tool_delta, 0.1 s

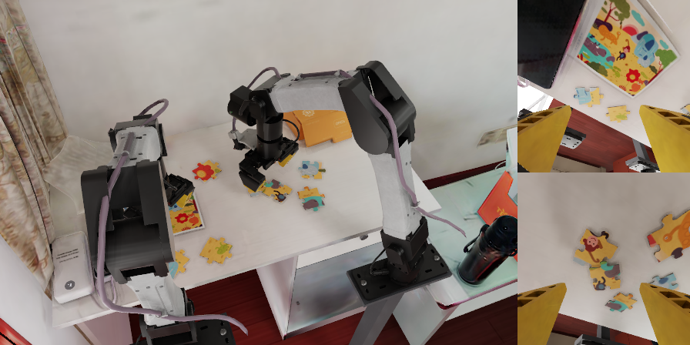R 26 798 665, 1 100 -2, 64 1 76, 93. L -198 759 510, 1 100 -2, 55 1 84, 90. Camera 852, 0 77 64, 100 0 0

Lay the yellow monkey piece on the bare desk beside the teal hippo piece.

R500500502499499502501 L500500500500500500501
